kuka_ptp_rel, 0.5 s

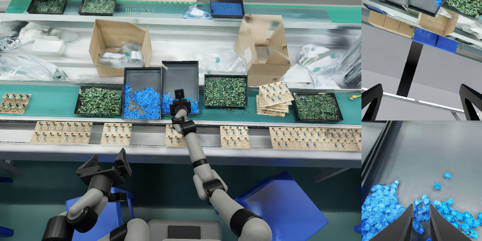R joints -25 -25 -9 -65 -4 31 8, 708 64 34, 89 20 -40, 22 -98 0, 19. L joints 32 75 126 -135 21 -46 -84, 277 255 380, 93 3 -37, -15 94 -30, 89. Camera 42 46 1064, 47 0 -88, 3 -100 2

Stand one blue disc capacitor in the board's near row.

R: PTP_REL {A1 0.04, A2 -0.15, A3 0.13, A4 0.10, A5 -0.18, A6 -0.13, A7 0.22}
R: GRIP(13.2)
L: GRIP(89.3)
